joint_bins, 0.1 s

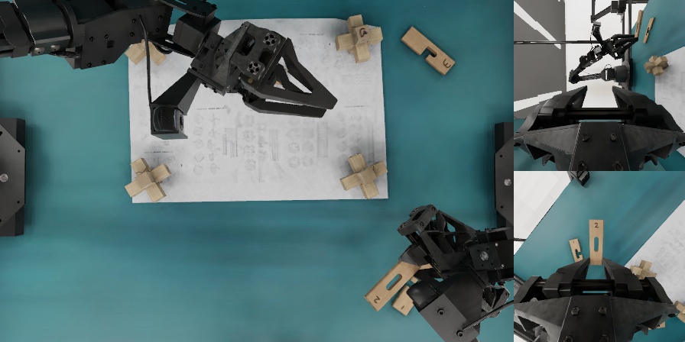R joints 20 -19 59 18 26 -35, -124 -218 87, -28 33 -90, 75 66 1, 27. L joints 28 20 19 -112 66 -136, 82 -59 233, -50 -87 0, 0 0 -100, 56. Camera -4 6 698, 2 0 -100, 1 -100 0

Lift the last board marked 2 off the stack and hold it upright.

126 121 135 128 112 152 0 128 128 128 128 128 128 226
